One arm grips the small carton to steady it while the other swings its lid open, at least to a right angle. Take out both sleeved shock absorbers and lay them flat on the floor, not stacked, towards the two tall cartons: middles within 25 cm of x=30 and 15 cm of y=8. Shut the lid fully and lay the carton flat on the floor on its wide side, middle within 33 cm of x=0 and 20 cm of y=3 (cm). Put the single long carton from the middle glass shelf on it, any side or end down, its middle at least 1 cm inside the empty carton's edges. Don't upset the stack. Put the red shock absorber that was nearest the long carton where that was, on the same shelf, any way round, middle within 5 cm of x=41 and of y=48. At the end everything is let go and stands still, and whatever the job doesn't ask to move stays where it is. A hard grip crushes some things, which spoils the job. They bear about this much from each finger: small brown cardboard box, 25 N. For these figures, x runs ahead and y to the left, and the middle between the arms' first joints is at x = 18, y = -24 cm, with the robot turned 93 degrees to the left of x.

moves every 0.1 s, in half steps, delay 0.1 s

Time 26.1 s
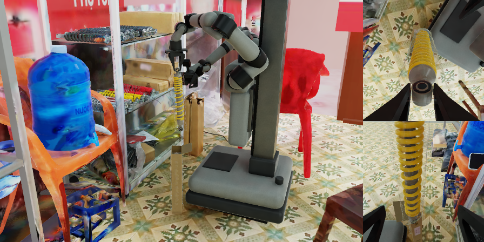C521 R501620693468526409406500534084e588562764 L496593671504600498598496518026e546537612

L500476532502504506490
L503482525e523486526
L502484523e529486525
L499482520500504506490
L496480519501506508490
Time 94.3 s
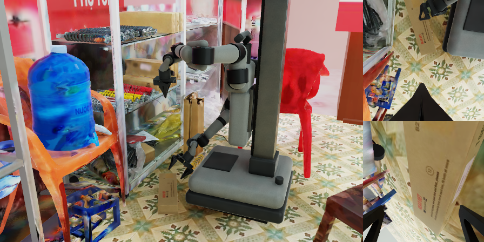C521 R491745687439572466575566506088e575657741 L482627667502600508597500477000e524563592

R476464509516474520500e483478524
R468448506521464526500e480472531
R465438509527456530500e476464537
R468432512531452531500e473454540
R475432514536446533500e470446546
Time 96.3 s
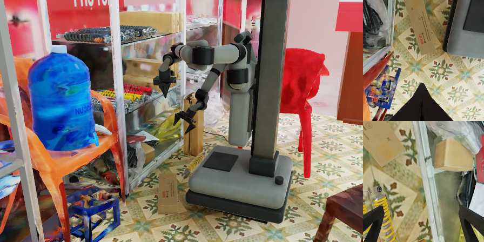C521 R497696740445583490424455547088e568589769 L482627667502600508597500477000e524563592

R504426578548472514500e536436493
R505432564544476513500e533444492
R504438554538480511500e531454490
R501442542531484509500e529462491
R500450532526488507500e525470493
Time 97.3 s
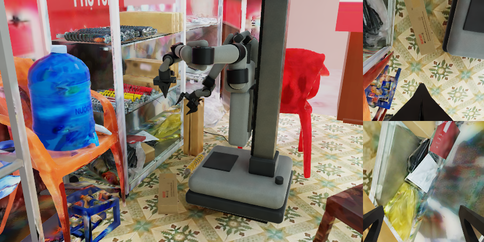C521 R499674762433573514426432499088e579570767 L482627667502600508597500477000e524563592

R500500496
R500500496
hold
hold
hold
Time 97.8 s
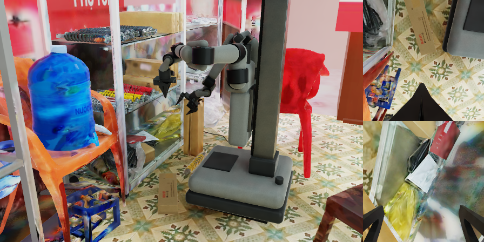C521 R499674762433573514426433498088e580570766 L482627667502600508597500477000e524563592

R495468504500498506495
R491438510501498513495
R484416515502500516494
R485414516502500516494e568482499
R479406517500498517494e572488498
R470398529499500520494
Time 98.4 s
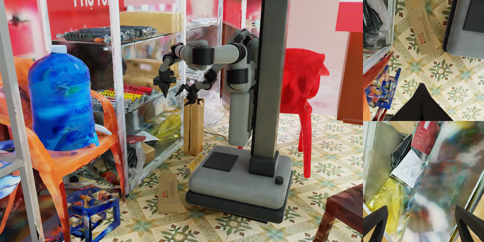C521 R496658764426565514434425496077e589565765 L482627667502600508597500477000e524563592

R465396533500502517494
R451384529501500519494
R467424519501500513494
R490476512500502504494
R502504506499502498494
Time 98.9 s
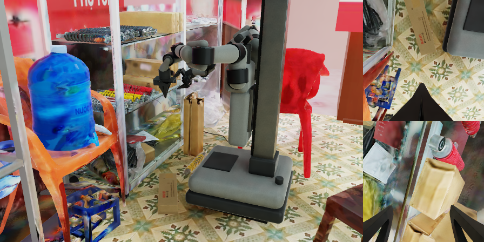C521 R487635769417555513444417494065e599561763 L482627667502600508597500477000e524563592

R503506503499500498494
R503506503497500499494
R503506503499500498494
R501504504500502500494
R501504502500502500494
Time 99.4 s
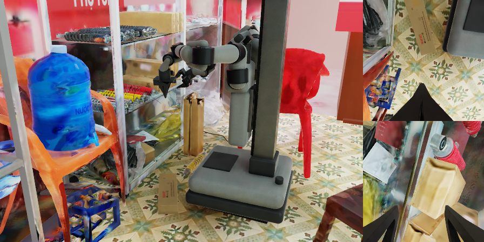C521 R488636769418555513444418495053e599561763 L482627667502600508597499477000e524563592

R501500502500500500494
R500500500500500500494
R500500500500500500494
R500500500500500500494
R500500500500500500494
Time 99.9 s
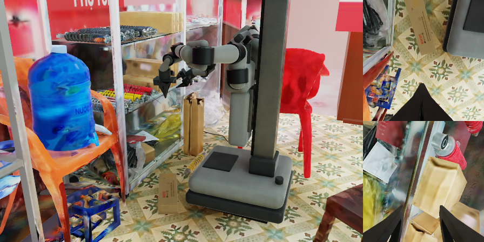C521 R488636769418556514443418495040e599561763 L482627667502600508597499477000e524563592

R500500500500500500494
R500500500500500500494
R500500500500500500494
R500500500500500500494
R500500500500500500494
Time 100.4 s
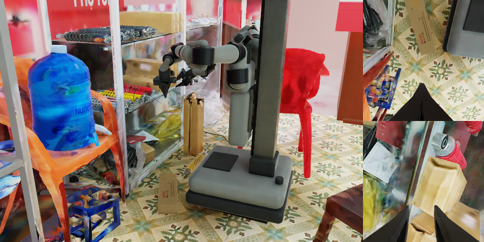C521 R488636769418556514443418495028e599561763 L482627667502600508597499477000e524563592

R500500500500500500494
R500500500500500500494
R500500500500500500494
R500500500500500500494
R500500500500500500494
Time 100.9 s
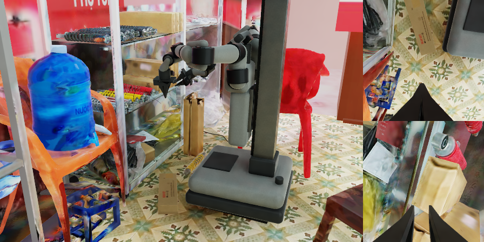C521 R488636769418556514443418495015e599561763 L482627667502600508597499477000e524563592

R500500500500500500495
R500500500500500500495
R500500500500500500495
hold
hold
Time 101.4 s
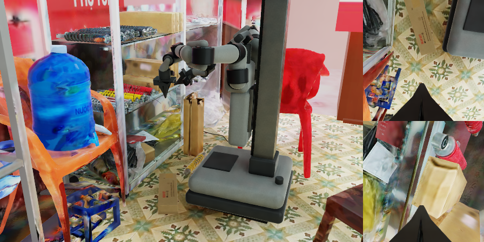C521 R488636769418556514443418495000e599561763 L482627667502600508597499477000e524563593

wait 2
L495502504503502501500e498502501
L483502522505504502500e486506509
L462504547511506502500e468510523
L448508576516510502500e450518538
L441508602523512504500e440524551
L439510626527514504500e434530562
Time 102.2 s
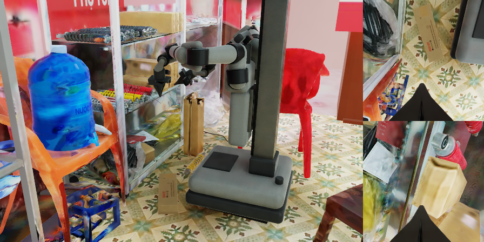C521 R488636769418556514443418495000e599561763 L473628677501599515596503474000e517565598

L439510643533512502500e432536573
L442508661537512501500e434542585
L451506673541510501500e440546594
L462504680543508501500e446548600
L473500680544504496500e456548603
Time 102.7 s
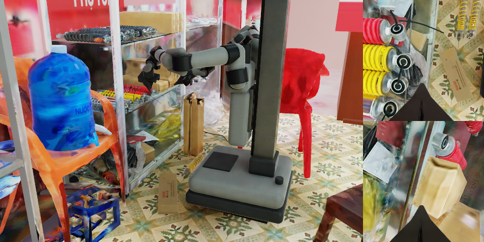C521 R488636769418556514443418495000e599561763 L457630713500590544594515469000e503574617

L480496672543502494500e467548605
L490492663541500495500e478544598
L498492644538496494500e488538590
L502492623533494492500e494532579
L504492599527496492500e500526566
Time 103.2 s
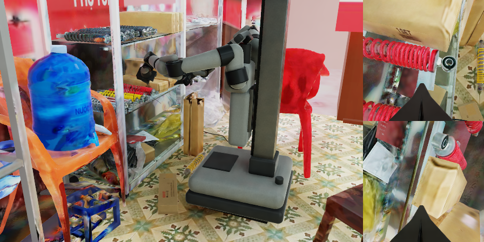C521 R488636769418556514443418495000e599561763 L451629751501570571595521477000e496584639

L503490574521496494500e502520549
L505492545514496497500e503512529
L503494520508498499500e500506511
L500496506
hold
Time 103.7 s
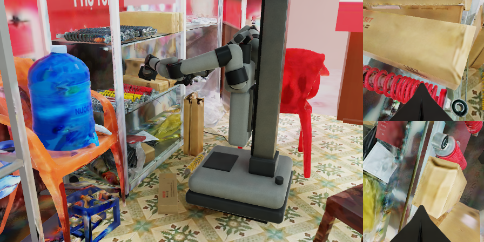C521 R488636769418556514443418495000e599561763 L452628763502561579596521482000e496587649

hold
hold
hold
R491510527503506501500 L501520504
R482522554503512503500 L505540509
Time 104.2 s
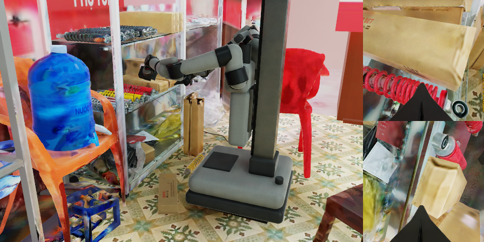C521 R488637770418556514443418495000e598561763 L452628764501560580596521482000e496588649

R478530571505516502500 L505556509
R480514538503508501500 L507540506
R474512532503506501500 L505532507
R461514543501506504500 L505536509
R466514539501506504500 L508532510
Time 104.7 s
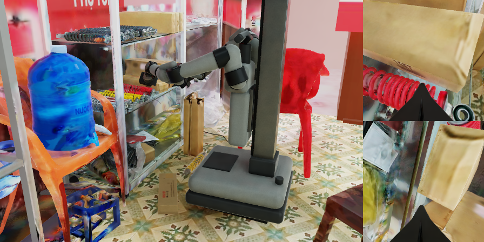C521 R484642783419554524444417498000e591564766 L453636765501560580597520483000e496593650

R466512524 L508524503
R458504518e475522512 L498504501
R447496525e473524513 L497504499
R456502525 L497504499
R473510508 L501504502
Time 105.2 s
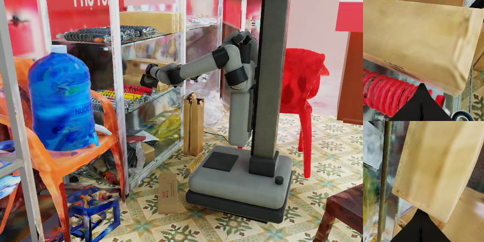C521 R474643791419553526446416500000e584569768 L454639766502560580596520483000e496594651

R480504488 L502504506
R484494480500496500500 L510502509497502499500
R486492480500494500500 L518500513499504498500
R483492472499492503500 L523498515
R482494469499492503500 L524498517501504497500
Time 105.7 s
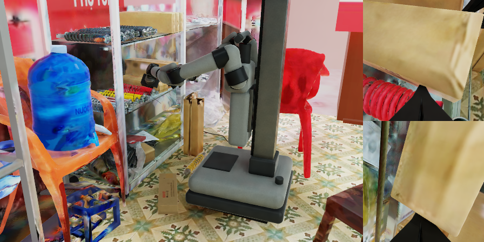C521 R472645792420554526444417500000e581571769 L455639768502559580596520482000e496594652

R479492463497490503500 L526500518501506497500
R477490457497488503500 L529498519501506497500
R478494455496488501500 L533500519500508496500
R480498454496488501500 L537502518500508496500
R495498448496486501500e510504505 L552502512500506496500
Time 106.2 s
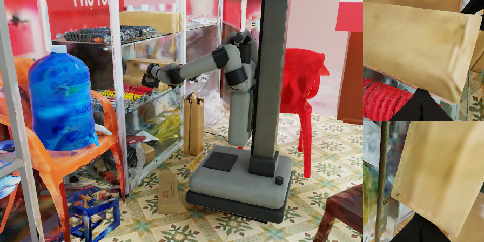C521 R472645792420554526444417500000e582571769 L456640769503560580596520482000e496595652

R511498444496484501500e523500504 L569502506500504496500
R522498445494484502500 L582500503502506495500
R523498448496486501500 L587500503502508493500
R526498449496486501500 L587500503502506493500
R526494449496486501500 L586502501500506494500
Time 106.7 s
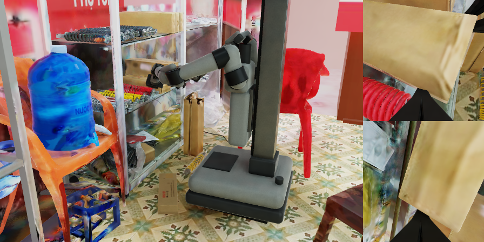C521 R479645789419554523444417498000e588570769 L462640766498559580597521487000e496595647

R526494449496484501500 L586502501500506494500
R525494448497484503500 L586502501502506493500
R509494456497488503500 L569500506502508493500
R495494459496490501500 L553502510500510494500
R491494476498492501500 L527502498499508496500
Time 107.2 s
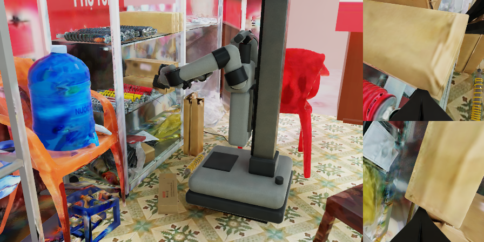C521 R487645786418554520444417496000e594568768 L471640763496559581597521489000e495595642

R496492489501496502500 L511502485499504496500
R501492504501498502500 L494502474497502499500
R505492518503502501500 L474502467497498503500
R527484498493504503510 L477496473
R549476477481504505510e565492490 L492486486
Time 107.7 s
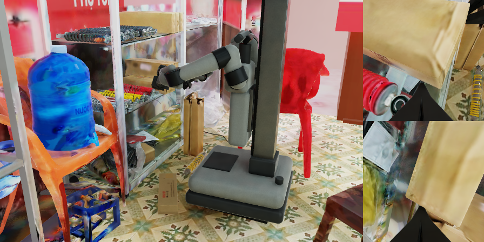C521 R487644786418554519444417497001e596567767 L469641759496560580597520490000e495594639

R552476469479504506509e568492487 L505482496
R537480469478506504520 L507480495
R524480457476506505519 L502478493
R503480445478502504532 L496474491
R487486454482502505522 L498474490
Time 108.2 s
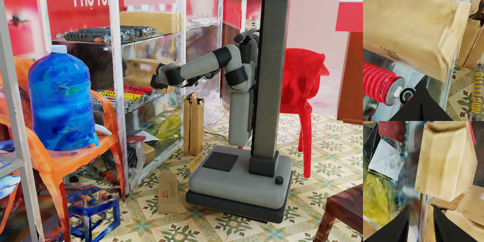C521 R497640778417554513448416515032e607565765 L468638757496560580597521489000e495592637

R476488460486500503533 L504484494
R475488463489500504522 L505492496
R474486467493500503513 L506496500
R485492478 L506498500
R487492482496498501521 L506498500
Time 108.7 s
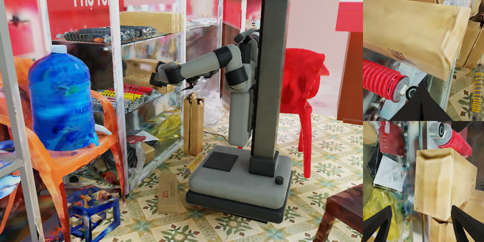C521 R494638771416554509449417524069e606565765 L467635756495560580597521489000e495591636

R487492483495500504521 L506498500
R487492482494500502513 L504496500
R487492482
R488492485497500503500
R490494485
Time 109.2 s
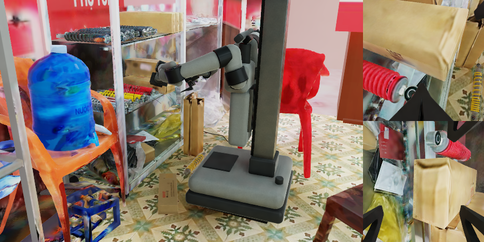C521 R492638768416554508450418527090e605566766 L468635756496560580597521489000e495590636

R490494485496498501500
R488492485
R489492489
R494496490
R495494493
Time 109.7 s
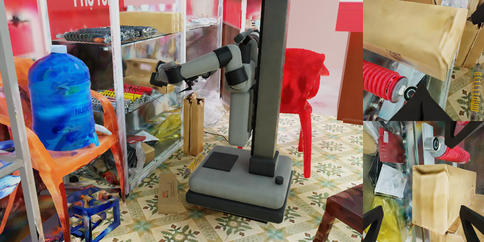C521 R491637767416553507451418529090e604566766 L468635756497560580597521488000e495590636

R495496493
R495496493
R495496493
R496496495
hold
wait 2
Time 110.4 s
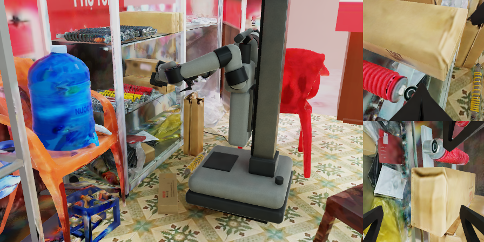C521 R490637766415553507451418529090e603566766 L468635756497561580597521488000e496589635

L502466467497500497514
L503432435493498494509
L494406419492496497516
L491408416490496497508
L500418416490498495515
L498414417490498495511
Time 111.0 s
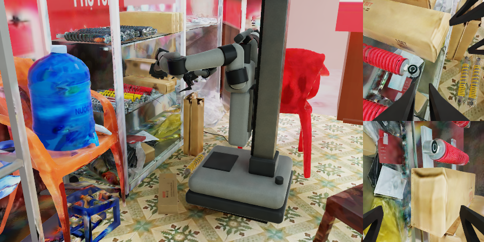C521 R490637766415553507451418529090e603566766 L470618740500566575598514488018e499577623

L498412417490498495515
L498412417490498497510
L499414419492498497515
L501414418492496495511
L501414418492496495515
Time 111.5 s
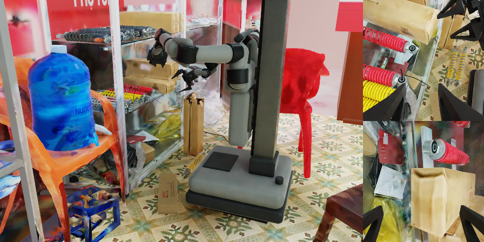C521 R490637766415553507451418529090e603566766 L470597720503572569599508487040e510563611

L499410419492498497510
L496412418490498497515
L493412415490496497510
L496412416490496497515
L496412416490496497510
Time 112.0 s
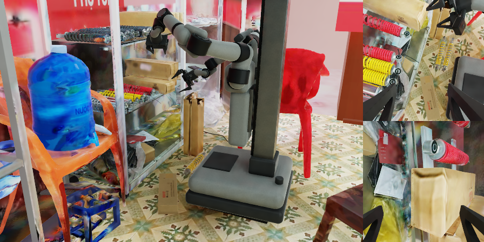C521 R490637766415553507451418529090e603566766 L472576700508577563599500487062e521553604

L493446449494496500506
L494478483
L494502500
L492510501
L491508499
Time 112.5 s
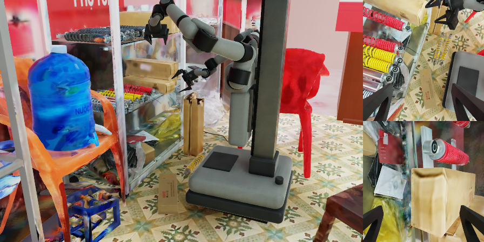C521 R490637766415553507451418529090e603566766 L472565692507579561599500489068e526549603

L491508499
L494506500
L496504501
hold
hold
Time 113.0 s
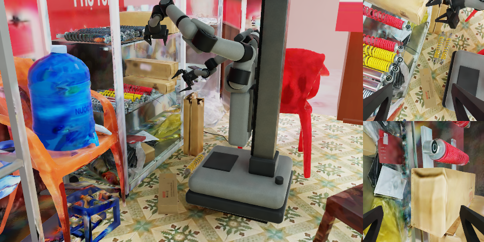C521 R490637766415553507451418529090e603566766 L472566692507579561599500489068e526549603

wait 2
R479512519506504510500
R460524537512506519500
R469524531509506514500
R474526521508502510500
R466518513507500512500
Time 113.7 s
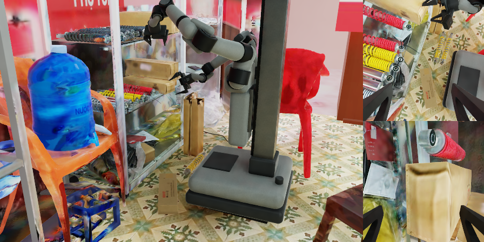C521 R485641770412545511459413527090e596570769 L472566692507579561599500489068e526549603

R473518513505498509500
R479514508503498503500e486528514
R473500514504500505500e492528514
R479506517
R489512511
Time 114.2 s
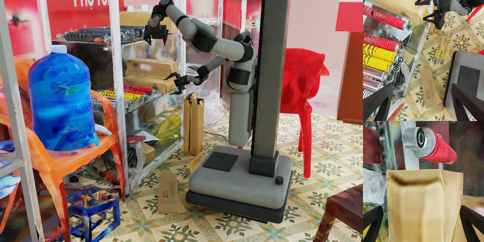C521 R477642772409539512464410524090e590575772 L472566692507579561599500489068e526549603

R490502508
R489496511
R491500510
R489500511e501518508
R490500508e504520509
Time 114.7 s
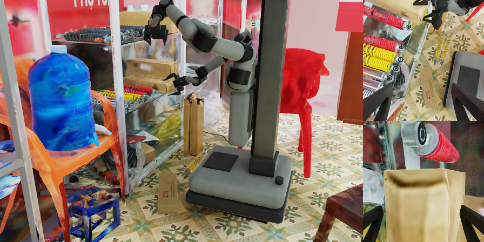C521 R474643774409540513464410524090e588577773 L472566692507579561599500489068e526549603

R498502507
R499500509
R495496508
R497496508505500502460
R498496505503500503460
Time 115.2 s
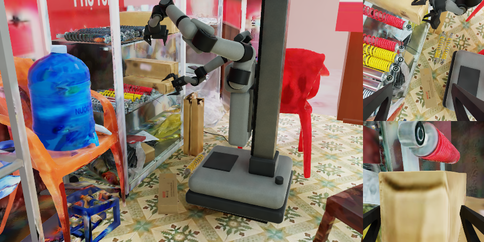C521 R473644774409541512463410525085e588580774 L472566692507579561599500489068e526549603

R497490508504500505460
R497490508503500503460
R497490508503500503460
R497490508
R497490508
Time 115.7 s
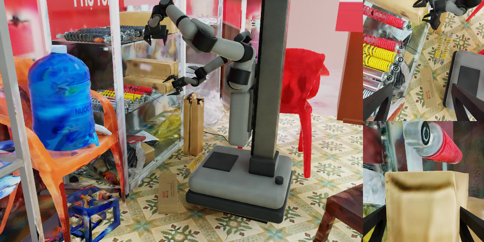C521 R473645774410541512463410524079e588580774 L472566692507579561599500489068e526549603

R498490505
R498490505
R497490503
R496492501
R498492501
R498492501
R499480498
R503472497
